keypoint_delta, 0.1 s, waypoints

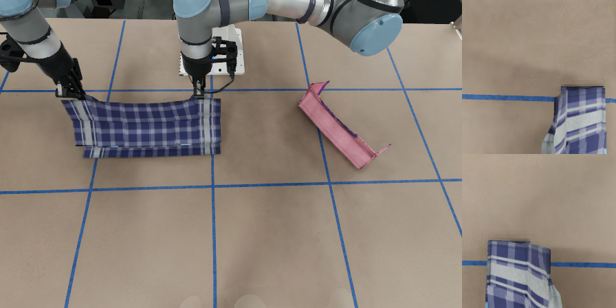R -407 617 460, -1 100 0, -4 0 100, 11. L -60 618 478, -1 100 0, 4 0 -100, 12. Camera 809, 5 91 41, 100 -5 0

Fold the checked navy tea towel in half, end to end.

R498461499503500513504500490 L500461499500500511500500488
